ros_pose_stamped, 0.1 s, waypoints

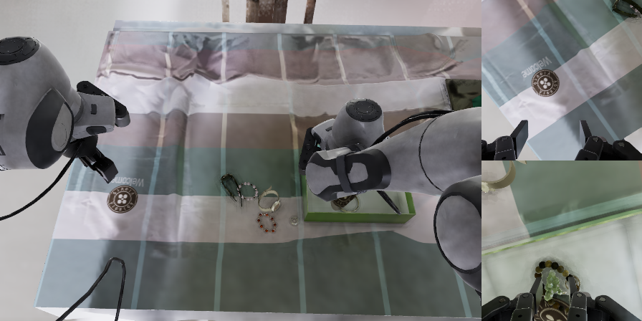R 506 -232 34, 0 1 -100, 97 -26 0, 34. L 426 308 256, 0 0 -100, -58 -82 0, 63. Camera 69 -7 964, 48 1 -88, 3 -100 0
right_pose: {position: {x: 0.5059, y: -0.2319, z: 0.0338}, orientation: {x: -0.792, y: -0.610, z: -0.002, w: 0.002}}
right_gripper: {position: 0.0341}
left_pose: {position: {x: 0.4264, y: 0.3083, z: 0.2557}, orientation: {x: 0.953, y: -0.304, z: -0.001, w: 0.000}}
left_gripper: {position: 0.0628}

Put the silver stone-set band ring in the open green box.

right_pose: {position: {x: 0.5027, y: -0.2335, z: 0.0337}, orientation: {x: -0.793, y: -0.609, z: 0.000, w: 0.002}}
right_gripper: {position: 0.0333}
left_pose: {position: {x: 0.4266, y: 0.3081, z: 0.2554}, orientation: {x: 0.953, y: -0.304, z: -0.001, w: 0.000}}
left_gripper: {position: 0.0621}
